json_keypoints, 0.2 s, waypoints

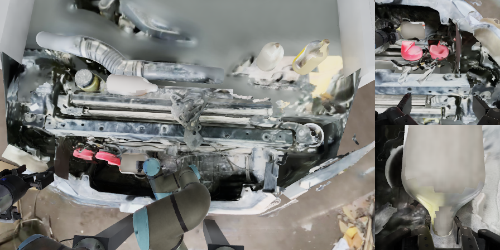R 430 68 108, 10 9 -99, 99 1 10, 33. L 367 358 709, 47 -1 -88, 1 100 0, 88. Camera 357 -122 1530, 21 2 -98, 6 -100 0
{"right": {"points": [418.1, 57.7, 226.5, 403.3, 67.7, 104.9, 456.4, 68.4, 110.2]}, "left": {"points": [310.8, 359.4, 815.5, 367.6, 411.8, 709.2, 366.1, 304.3, 709.7]}}

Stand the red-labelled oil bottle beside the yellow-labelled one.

{"right": {"points": [412.4, 55.0, 271.9, 415.1, 51.1, 151.6, 435.0, 52.1, 153.7]}, "left": {"points": [310.8, 359.3, 815.5, 367.7, 411.8, 709.2, 366.1, 304.2, 709.7]}}
